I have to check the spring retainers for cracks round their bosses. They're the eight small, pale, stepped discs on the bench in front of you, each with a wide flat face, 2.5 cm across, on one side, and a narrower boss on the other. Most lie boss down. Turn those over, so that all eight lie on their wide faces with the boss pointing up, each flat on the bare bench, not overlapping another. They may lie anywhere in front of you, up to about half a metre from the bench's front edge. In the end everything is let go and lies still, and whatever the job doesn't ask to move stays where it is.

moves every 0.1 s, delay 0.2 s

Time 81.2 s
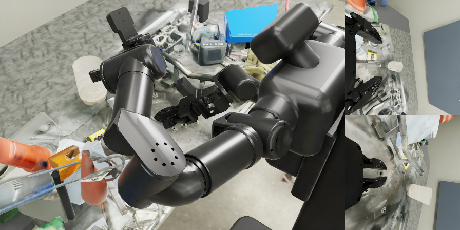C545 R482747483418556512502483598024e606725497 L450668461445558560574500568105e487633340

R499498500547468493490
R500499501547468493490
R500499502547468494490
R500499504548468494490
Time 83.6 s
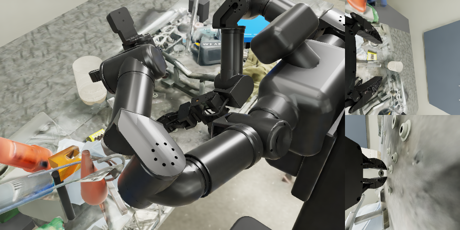C545 R481754483418556511487500401032e556654522 L450668461445558560574500568105e487633340

R501501502
R501501501
hold
hold
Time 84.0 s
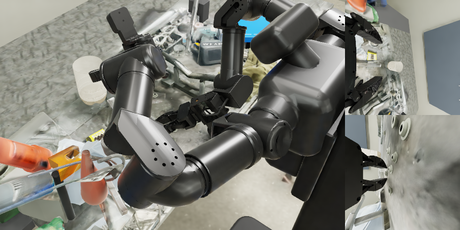C545 R481754483418556511486499401036e557655524 L450668461445558560574500568105e487633340

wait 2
R505492504500502499500
R510483508500504499500
R516479513500507501500e519496519
R522481517500510502500e524504522
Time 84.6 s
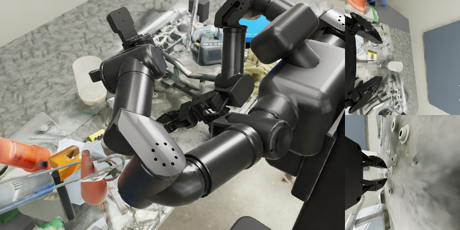C545 R484752485419557514483500401036e559655526 L450668461445558560574500568105e487633340

R516492510499506500500
R517496509498506500500
R523495517499510501500
R526499518500510500500e517513513
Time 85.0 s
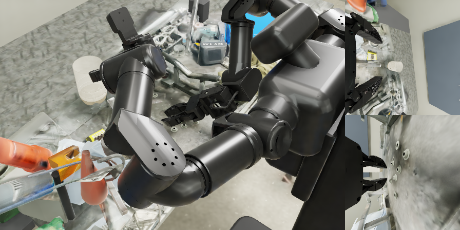C545 R491747491421556523471500404036e566655532 L450668461445558560574500568105e487633340

R525501516500510500500e517514512
R523500515499510500500
R519500511499507500500
R516499510499506500500
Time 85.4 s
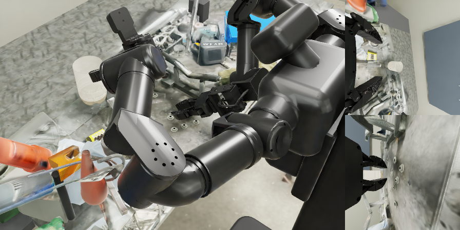C545 R502747499425556536457500410036e571659536 L450668461445558560574500568105e487633340

R510499506499504500500
R508499505500503500500
R507499505500503501500
R507500505500503501500
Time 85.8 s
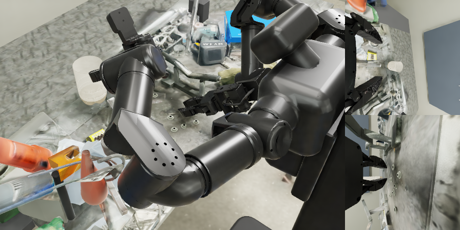C545 R507747503428556541451500413036e573661537 L450668461445558560574500568105e487633340

R506500504
R505499504499502500500
R506499504499503500500
R505499504
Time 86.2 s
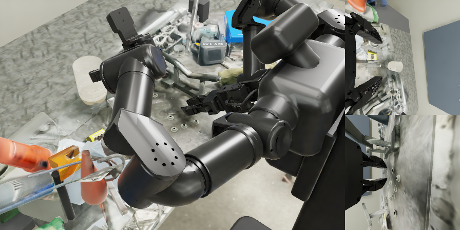C545 R510747505429556543448500415036e574662538 L450668461445558560574500568105e487633340

R503499502
hold
R499498499
R498498499
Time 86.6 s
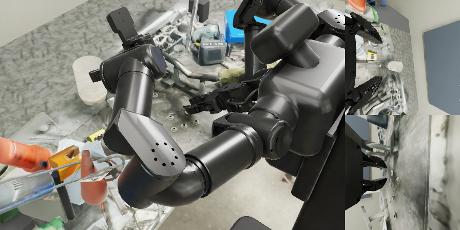C545 R512747506431557544446500416036e575662538 L450668461445558560574500568105e487633340

R498498499
R499498499
R499499500
hold
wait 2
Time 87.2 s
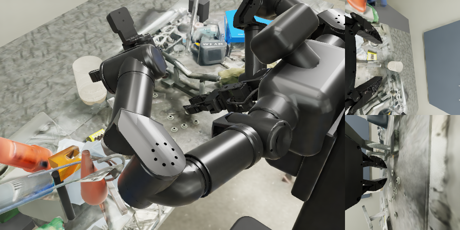C545 R511747506430556544446499416036e575662538 L450668461445558560574500568105e487633340

R499507501
R498515502
R499518502
R499517501
R500512500
R500508499
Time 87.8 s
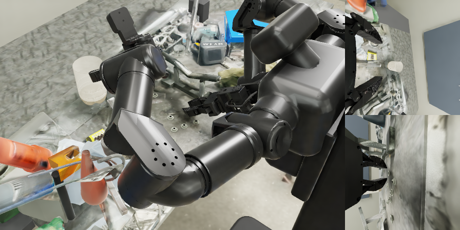C545 R510752507430556544446499416036e575665538 L450668461445558560574500568105e487633340

R500504499500501500475
R500502499500501500475
R500501499500500500481
R501501499500500500489
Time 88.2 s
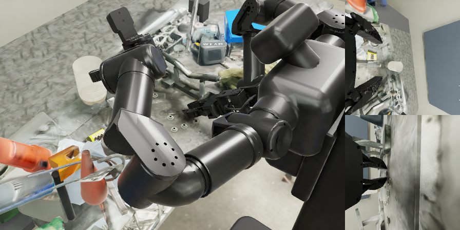C545 R510754507430556545445499416024e575667537 L450668461445558560574500568105e487633340

R501501499500500500489
R500501500500500499489
R503494490500494499490
R505486480500488500490
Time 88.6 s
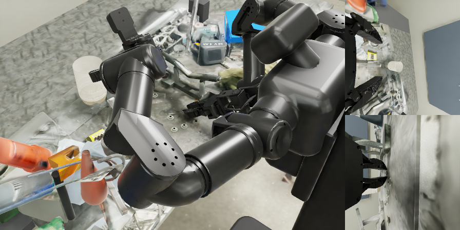C545 R510754507430556545445499416024e575666537 L450668461445558560574500568105e487633340

R507482473500485500490
R508482471501483500490
R505487481500488500490
R506495480500488500490e506492504
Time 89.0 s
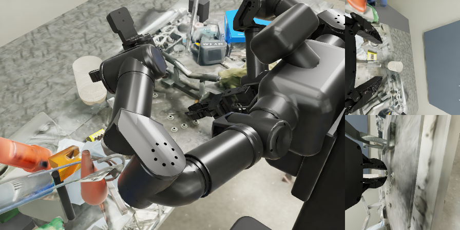C545 R513748496423556529464499407024e575662538 L450668461445558560574500568105e487633340

R507498474501485500490e505496503
R507500482500490500490
R504499486500492500490
R504499484500490500490
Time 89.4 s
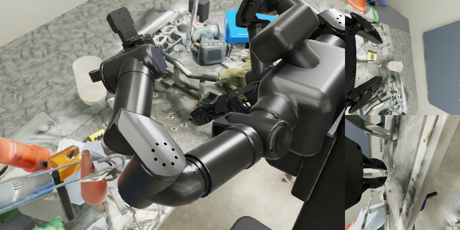C545 R515747487419556516481499402024e576658539 L450668461445558560574500568105e487633340

R504498483500490500490
R504499487501492500490e505499503
R503499491500495500490e507502504
R501498493499497500490
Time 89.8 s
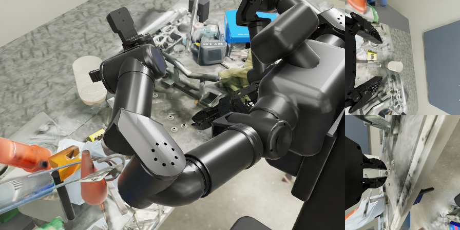C545 R517747481418557505494500400024e576657539 L450668461445558560574500568105e487633340

R501498492500496501490
R501498492500496501490
R502500492500496500490
R502500492500495500490e507500504
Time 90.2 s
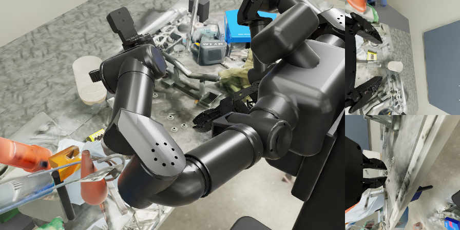C545 R517747478417556501499499400024e578657540 L450668461445558560574500568105e487633340

R502499493500496500490e509501505
R500497498
R500497498
hold
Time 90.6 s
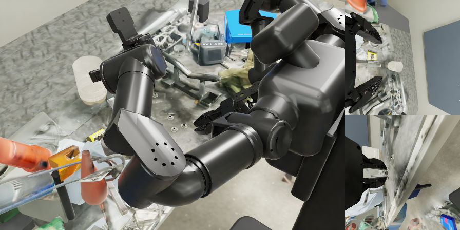C545 R518747476418557497503499400024e579657541 L450668461445558560574500568105e487633340

hold
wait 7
R499500500482512500490
R499500500465524499490
R503504502458529498490
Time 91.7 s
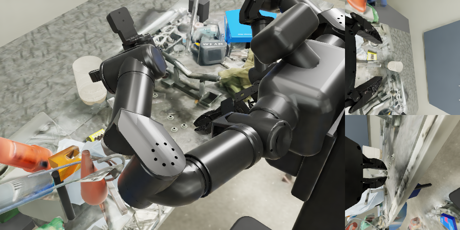C545 R517746475417555496498489401024e583661542 L450668461445558560574500568105e487633340

R503504500457529498490
R504504499457529498490
R503502498457529498490e537544494
R503502498457529498490e542542490
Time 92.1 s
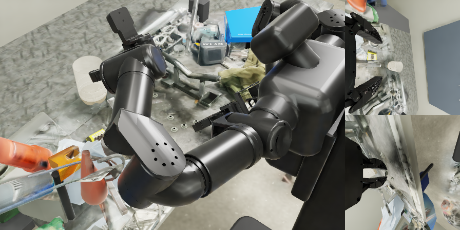C545 R517746477417555497460436434024e597677543 L450668461445558560574500568105e487633340

R502500498457529499490
R501499498457529499490
R500497499457529499490
R499496501457530500490
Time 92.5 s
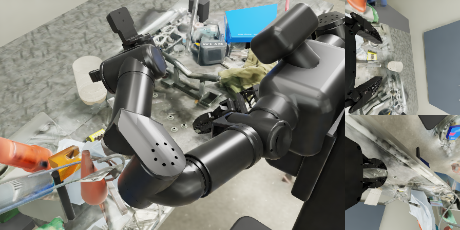C545 R518748476417556496444417503024e614693538 L450668461445558560574500568105e487633340

R500497503457531499490
R501498504456532499490e557537445
R500498505454533499490e554536433
R502501506452534498490e550534421
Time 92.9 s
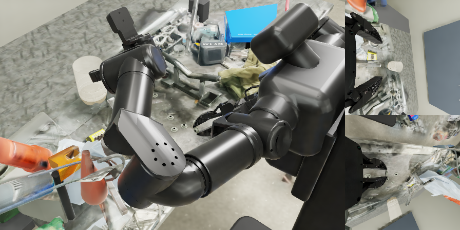C545 R518747475417555496456440567024e634707522 L450668461445558560574500568105e487633340

R502502509453535498490e541529410
R503510510470523502490
R503515506486511506490
R505520501493505504490
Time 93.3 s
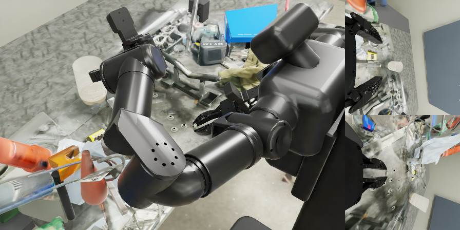C545 R516745476414551497491491599024e650716499 L450668461445558560574500568105e487633340

R505517499495502504490
R503513499496501505490
R504514500497501504490
R503512499498501503490
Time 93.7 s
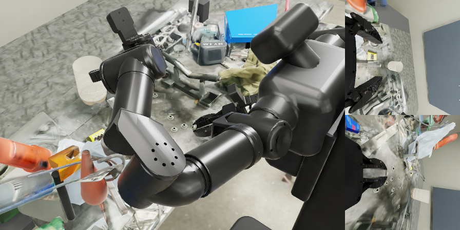C545 R517750476410543497496498600024e658714493 L450668461445558560574500568105e487633340

R503511499
R502509498
R502506498499500500514
R501505497499500500513
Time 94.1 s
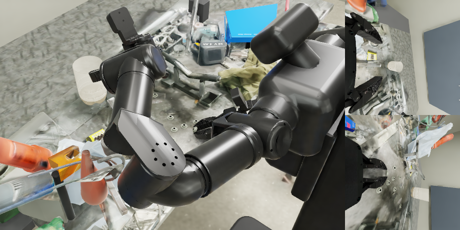C545 R517753477409540498497499600024e660713492 L450668461445558560574500568105e487633340

R502505497499500499511
R501503497
R501503498
R501502498
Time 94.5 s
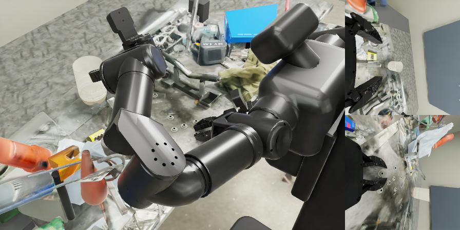C545 R517754477408540498497500600036e660713492 L450668461445558560574500568105e487633340

R501502498
R501502498
R501502498
R501502499
R501502499
R501502499
R498493498
R494484497500499500500
R479480495500498501500
R468481493501497502500
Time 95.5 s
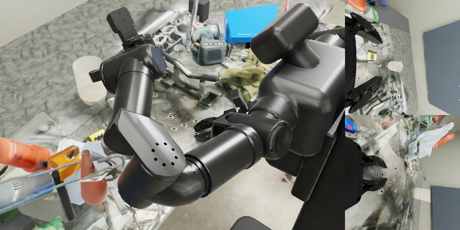C545 R517753475409542496497501600036e657714492 L450668461445558560574500568105e487633340

R467484492501497503500
R477488496501498502500
R481493498501498501500
R482494497
